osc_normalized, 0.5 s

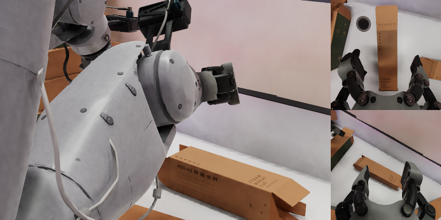R 389 -107 222, 91 33 -25, 40 -86 30, 71. L 478 176 133, 57 14 -81, 23 -97 0, 98. Camera -201 -559 452, 70 63 -34, 67 -74 0

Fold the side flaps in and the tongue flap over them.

done
